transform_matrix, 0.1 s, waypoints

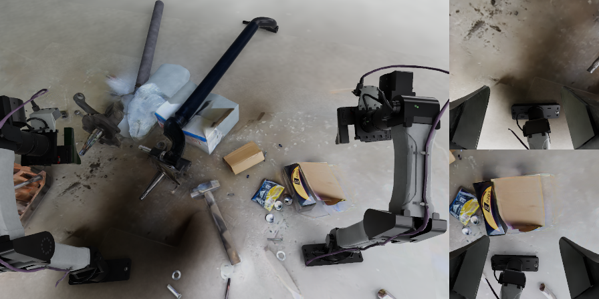R 276 -439 321, 49 1 -87, 1 -100 -1, 87. L 273 440 309, 45 -3 -89, -3 -100 1, 87. Camera -125 -30 945, 53 -2 -85, -7 -100 -1
right matrix: 0.873 0.006 0.488 0.276 -0.001 -1.000 0.014 -0.439 0.488 -0.012 -0.873 0.321; gripper: 0.087
left matrix: 0.894 -0.027 0.448 0.273 -0.017 -1.000 -0.025 0.440 0.448 0.015 -0.894 0.309; gripper: 0.087

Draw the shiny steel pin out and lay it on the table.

right matrix: 0.873 0.006 0.488 0.277 -0.001 -1.000 0.014 -0.431 0.488 -0.012 -0.873 0.315
left matrix: 0.896 0.023 0.443 0.279 0.035 -0.999 -0.018 0.433 0.442 0.032 -0.896 0.304
